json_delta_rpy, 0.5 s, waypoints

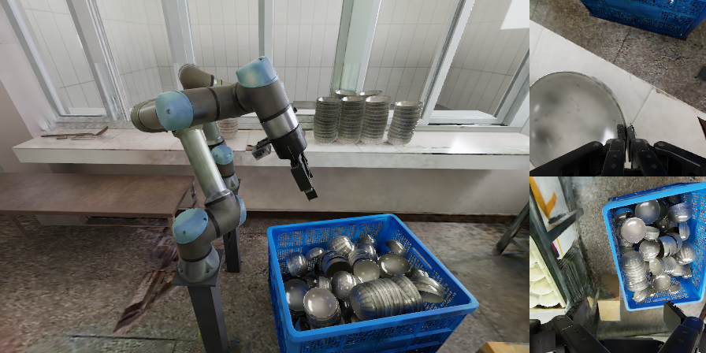R 372 -343 288, 46 -1 -89, 3 100 0, 88. L 350 574 97, 19 11 -98, -86 -47 -22, 5. Camera 269 -833 612, -3 86 -51, 100 3 0

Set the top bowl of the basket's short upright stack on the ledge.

{"left": {"position": {"x": 0.0, "y": 0.1, "z": -26.5}, "rotation": {"roll": -0.1, "pitch": 0.1, "yaw": -0.1}, "grip": 0.00}}
